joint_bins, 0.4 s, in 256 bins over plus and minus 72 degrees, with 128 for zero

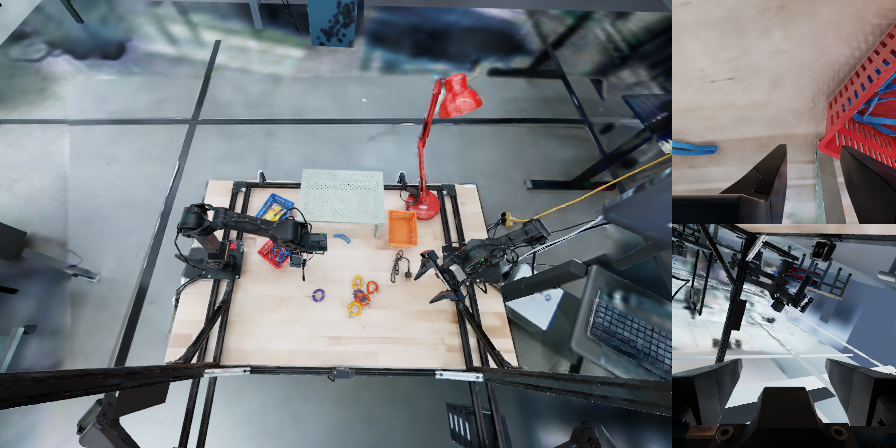R joints 24 5 0 4 -14 -19, -127 -249 198, -59 81 -2, -76 -56 -32, 79. L joints 1 97 67 -57 -18 97, 51 150 102, 31 -4 -95, 12 99 -1, 28. Camera -307 26 1043, 43 0 -90, 1 -100 0

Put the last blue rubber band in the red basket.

128 128 128 128 128 128 255 125 172 180 112 115 98 90
